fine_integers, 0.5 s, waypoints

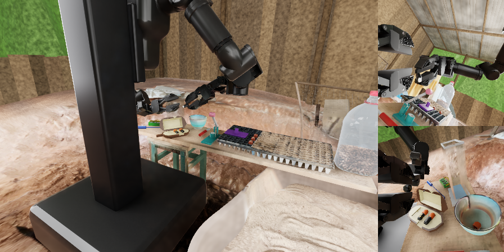R 277 -72 190, -5 82 -57, -19 -57 -80, 16. L 272 5 202, 27 -91 32, -34 -40 -85, 29. Camera -701 -649 447, 82 48 -32, 51 -86 0
27727,-7178,18995,-21782,1778,1664,1626,27231,529,20211,6337,-16460,24378,2921

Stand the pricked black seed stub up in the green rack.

28944,-5302,20395,-20314,1929,3348,0,27157,518,20147,6305,-16490,24421,3000
